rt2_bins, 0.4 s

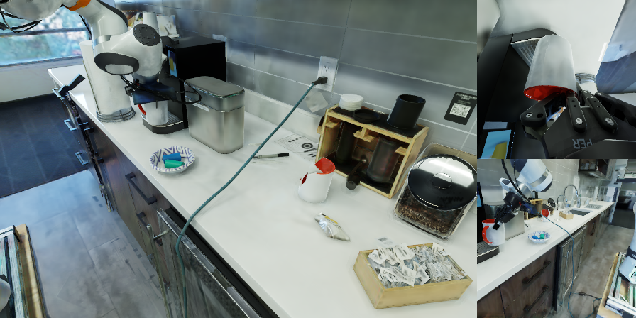R 578 389 153, 12 66 -74, -98 20 2, 11. Camera 247 -599 512, 53 66 -54, 78 -62 1

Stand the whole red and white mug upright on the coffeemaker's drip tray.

0 133 145 125 128 128 128 255
